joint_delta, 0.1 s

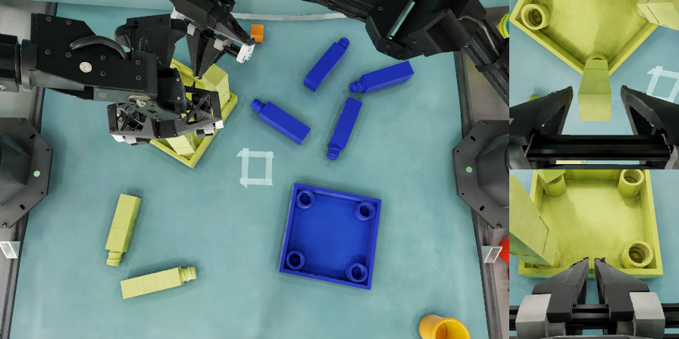R joints -33 64 -53 48 85 -101, 194 104 44, -64 38 -67, 51 86 1, 5. L joints 6 3 22 4 66 -94, 49 125 121, 6 3 -100, 15 -99 -2, 52. Camera -131 7 668, 21 -1 -98, 0 -100 1

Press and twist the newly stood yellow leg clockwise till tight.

R501510500489498504499 L524491502458496531501
